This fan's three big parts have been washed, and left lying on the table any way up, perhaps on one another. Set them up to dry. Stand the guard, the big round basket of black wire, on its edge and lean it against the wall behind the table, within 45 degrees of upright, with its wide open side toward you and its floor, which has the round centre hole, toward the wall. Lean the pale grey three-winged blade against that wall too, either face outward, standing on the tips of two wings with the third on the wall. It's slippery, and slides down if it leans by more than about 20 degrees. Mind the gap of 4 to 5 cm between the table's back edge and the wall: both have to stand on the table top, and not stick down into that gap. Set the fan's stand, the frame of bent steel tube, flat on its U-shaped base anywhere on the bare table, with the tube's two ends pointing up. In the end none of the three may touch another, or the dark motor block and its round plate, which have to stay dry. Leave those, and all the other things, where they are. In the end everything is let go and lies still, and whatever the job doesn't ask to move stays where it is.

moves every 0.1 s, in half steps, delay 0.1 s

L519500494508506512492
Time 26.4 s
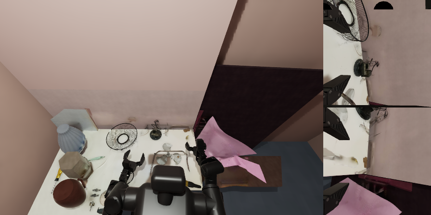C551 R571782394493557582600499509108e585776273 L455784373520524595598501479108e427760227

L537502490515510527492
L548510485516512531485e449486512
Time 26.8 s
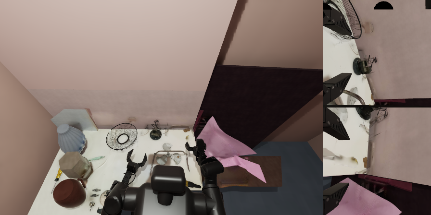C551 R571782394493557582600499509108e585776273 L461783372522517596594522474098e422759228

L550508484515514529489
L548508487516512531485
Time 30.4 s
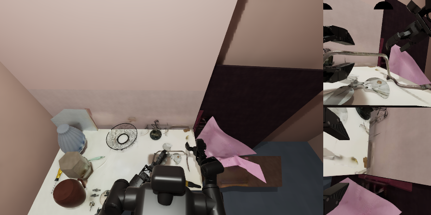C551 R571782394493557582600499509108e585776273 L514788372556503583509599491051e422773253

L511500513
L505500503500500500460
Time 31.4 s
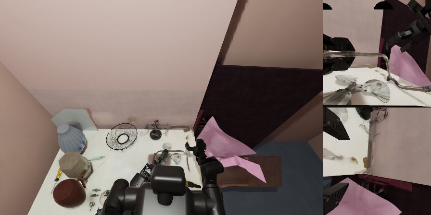C551 R571782394493557582600499509108e585776273 L515787374556502583509599492014e423774255

L486454496491500497490
L460456498481496493490
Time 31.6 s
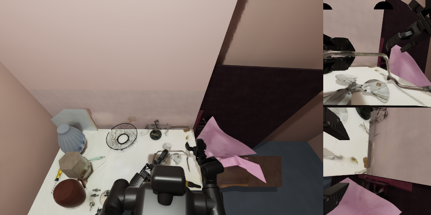C551 R571782394493557582600499509108e585776273 L515786373556505583509599488013e423774254

L435470500472492490490
L450486501482492495490
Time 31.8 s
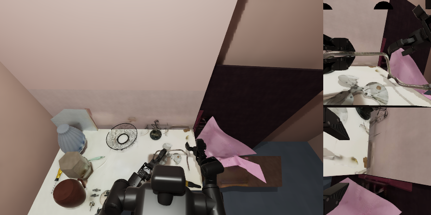C551 R571782394493557582600499509108e585776273 L510783373555511583512597479013e421773252

L452488501481494493490
L439500499470492491490
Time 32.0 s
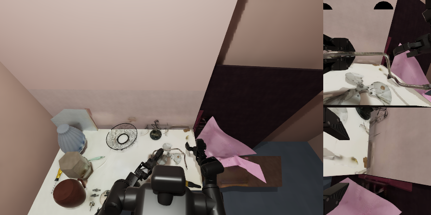C551 R571782394493557582600499509108e585776273 L505782372553517583515595472013e419771250

L449492504484494495490
L451492499483494493490
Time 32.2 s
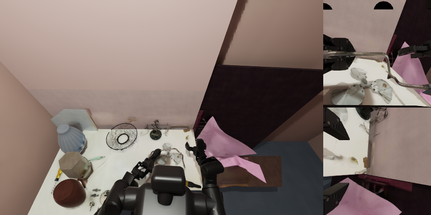C551 R571782394493557582600499509108e585776273 L499783372551524582518591463013e417770249

L439500494472492490490
L452496501482494495490
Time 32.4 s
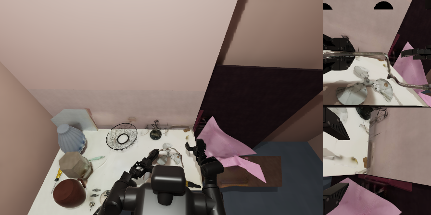C551 R571782394493557582600499509108e585776273 L494784372551529581522587455013e416768248

L452496501482494495490
L439504494470492491490
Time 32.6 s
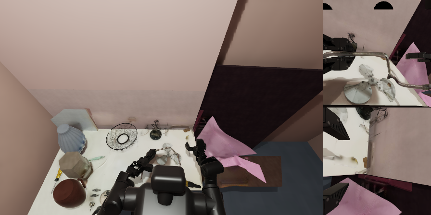C551 R571782394493557582600499509108e585776273 L489784371549535580524582449013e414767247

L450496501482494495490
L452498501482494495490
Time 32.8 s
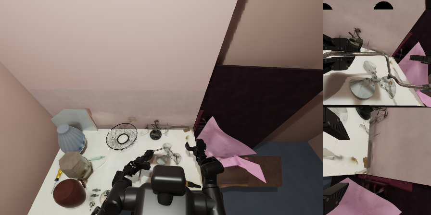C551 R571782394493557582600499509108e585776273 L484786371548542577528576441013e414766246

L441508494472494490490
L452498501482494495490
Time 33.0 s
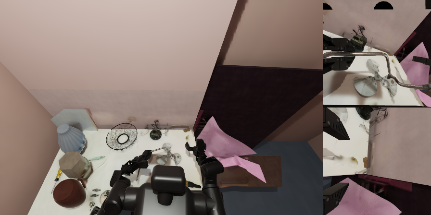C551 R571782394493557582600499509108e585776273 L479787370549547573531569435013e413766246

L449502499482492495490
L443510493472492492490
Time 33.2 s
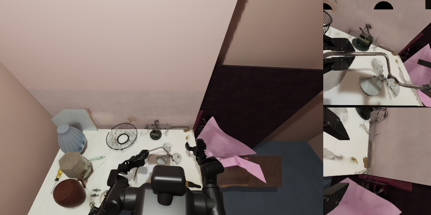C551 R571782394493557582600499509108e585776273 L474788369548552571534563430013e412766246

L449504499482494495490
L452504501484494495490
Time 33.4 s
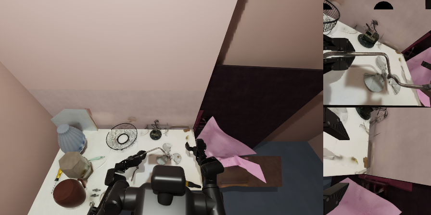C551 R571782394493557582600499509108e585776273 L469790368547558567538555426013e412766247

L441516494472494492490
L449510499479494494490
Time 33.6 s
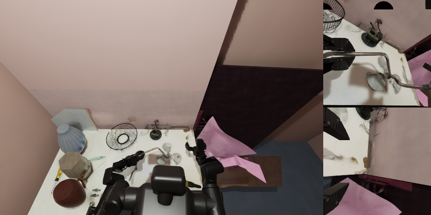C551 R571782394493557582600499509108e585776273 L464791367548562562540547422013e411765247

L450508501482492495490
L443518491472492492490
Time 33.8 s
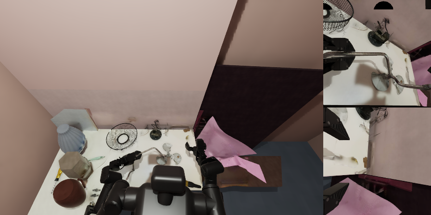C551 R571782394493557582600499509108e585776273 L460792367548565559542542420013e410766249

L451512499480494496490
L451510499479494494490
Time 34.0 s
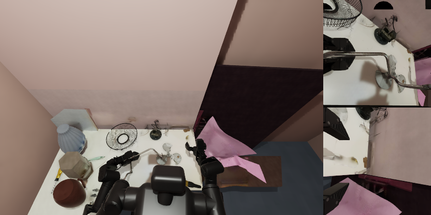C551 R571782394493557582600499509108e585776273 L454795366548570553546531417013e408765251

L444518490472494490490
L447512498482492495490
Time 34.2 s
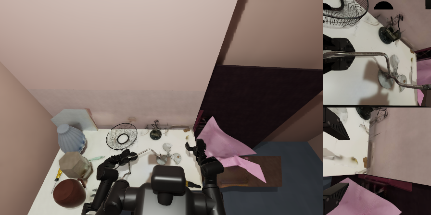C551 R571782394493557582600499509108e585776273 L449797364550573547548521415013e407765253

L451512497480494496490
L446518488470494491490
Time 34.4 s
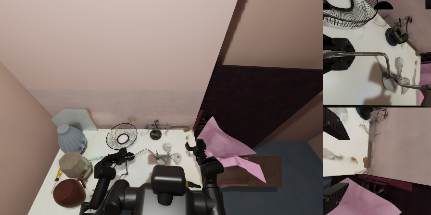C551 R571782394493557582600499509108e585776273 L444799363550576542551514415013e405764255

L451512497479494494490
L456510495482494495490
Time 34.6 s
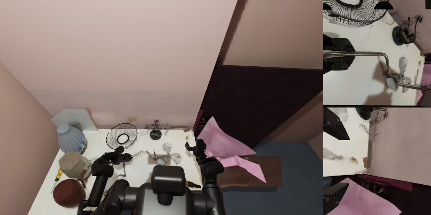C551 R571782394493557582600499509108e585776273 L439801362551578536553504415012e402763258

L457514491477494493490
L452512494479494494490
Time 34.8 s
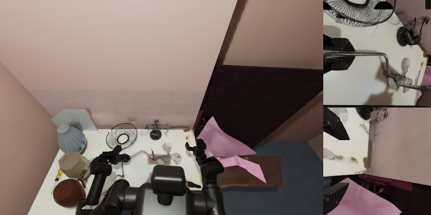C551 R571782394493557582600499509108e585776273 L435803361552580530555496416012e400762260

L472504498489496497490
L479502498491498497490
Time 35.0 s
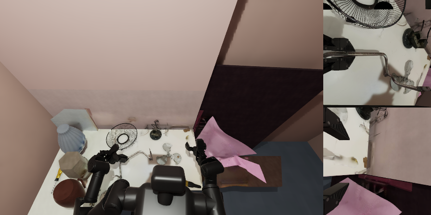C551 R571782394493557582600499509108e585776273 L431804360553581526556490418012e398761262

L480504496490498495490
L478506497491498497490
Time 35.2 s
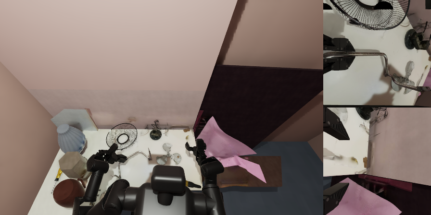C551 R571782394493557582600499509108e585776273 L429805360554581524557486419012e397760263

L482502497491498497490
L485500499493498498490
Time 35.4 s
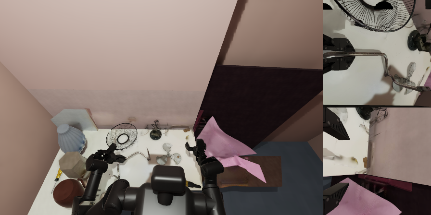C551 R571782394493557582600499509108e585776273 L426806359554581521558482420012e396760264

L489500497493498498490
L491500497493500498490e482482508
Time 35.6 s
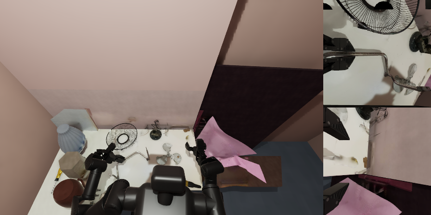C551 R571782394493557582600499509108e585776273 L425806359555581520558480421012e395759265

L489500497493500498490e480480509
L489502497
